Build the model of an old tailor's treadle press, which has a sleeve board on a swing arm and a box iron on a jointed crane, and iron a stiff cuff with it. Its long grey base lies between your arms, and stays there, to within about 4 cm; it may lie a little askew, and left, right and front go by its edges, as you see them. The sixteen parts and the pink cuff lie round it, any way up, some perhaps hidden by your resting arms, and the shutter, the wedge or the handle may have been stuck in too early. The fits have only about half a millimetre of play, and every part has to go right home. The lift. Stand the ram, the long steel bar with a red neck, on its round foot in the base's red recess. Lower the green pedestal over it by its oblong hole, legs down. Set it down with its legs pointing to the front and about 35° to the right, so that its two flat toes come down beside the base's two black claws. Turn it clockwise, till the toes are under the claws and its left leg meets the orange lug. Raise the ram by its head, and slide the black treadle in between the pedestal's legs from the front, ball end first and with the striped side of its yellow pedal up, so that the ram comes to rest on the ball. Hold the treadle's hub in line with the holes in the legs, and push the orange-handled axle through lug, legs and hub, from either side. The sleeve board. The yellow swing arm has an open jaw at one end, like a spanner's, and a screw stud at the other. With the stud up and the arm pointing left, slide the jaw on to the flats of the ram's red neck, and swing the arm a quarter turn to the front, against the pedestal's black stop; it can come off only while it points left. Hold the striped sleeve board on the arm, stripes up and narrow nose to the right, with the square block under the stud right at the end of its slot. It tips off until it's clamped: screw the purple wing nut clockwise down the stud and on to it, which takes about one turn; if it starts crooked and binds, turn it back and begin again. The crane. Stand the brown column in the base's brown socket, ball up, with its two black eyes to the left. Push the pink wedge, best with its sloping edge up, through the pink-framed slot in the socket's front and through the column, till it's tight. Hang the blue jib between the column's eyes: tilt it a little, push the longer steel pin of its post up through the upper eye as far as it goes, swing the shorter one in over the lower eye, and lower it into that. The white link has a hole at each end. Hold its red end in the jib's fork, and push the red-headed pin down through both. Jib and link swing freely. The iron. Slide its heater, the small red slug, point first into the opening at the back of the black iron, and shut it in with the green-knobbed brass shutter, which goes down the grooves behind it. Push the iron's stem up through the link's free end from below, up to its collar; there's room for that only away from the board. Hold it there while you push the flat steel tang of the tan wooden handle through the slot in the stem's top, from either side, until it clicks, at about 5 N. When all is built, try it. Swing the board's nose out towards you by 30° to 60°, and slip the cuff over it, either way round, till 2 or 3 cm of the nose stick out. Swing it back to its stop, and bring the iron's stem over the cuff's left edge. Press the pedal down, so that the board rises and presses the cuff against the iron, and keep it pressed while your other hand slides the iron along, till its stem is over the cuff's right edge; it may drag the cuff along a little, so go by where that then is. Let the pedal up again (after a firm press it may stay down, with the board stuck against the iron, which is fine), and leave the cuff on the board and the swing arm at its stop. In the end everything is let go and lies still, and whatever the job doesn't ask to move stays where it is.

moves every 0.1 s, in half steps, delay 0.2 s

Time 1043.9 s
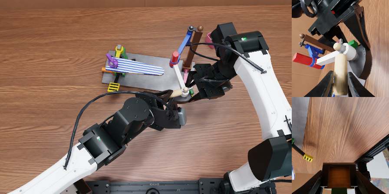C571 R530677314450585483532500405040 L517662309567539563522571433016

R471488485495496512490 L525466489505512490490
R471488485495496512490 L525468489505512490490
R471488485495496512490 L525466489505512490490
R471488485495496512490 L525468489505512490490
R471488485495496512490 L525468489504512489490
R478492490498496510490 L517472493503508492490
R483494493500496506490 L513476494505506493490
R486494493500498506490 L512476495505506493490
R488496495 L510482496503506495490
R492498497500498503490 L507486496502504496490
R495500497500498500490 L506492498502502499490
R497500500 L502496499
R498502501502498499490 L502498499500500500490
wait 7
L500496500
L500496500
L500496500
L500496500
L500496500
L500496500
L500496500
L500496500
hold
R504500502502502499490 L496502501500498500490
R508502503 L491506502500496503490
R512502505502504496490 L487510503498496504490
R514504507502504496490 L486512505497494505490
R518504508502504493490 L481516506498492507490
R523506511503506492490 L477520507497490508490
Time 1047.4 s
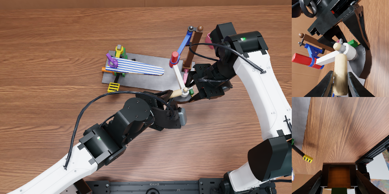C571 R530677314451586483533500406040 L517662309566540563522571433016

R526506512503506492490 L477522507497492508490
R525506510503506492490 L478520506498492507490
R525506510503506492490 L481520506498492507490
R524506509503506492490 L481520503498494507490
R524504509503506492490 L481520506498492507490
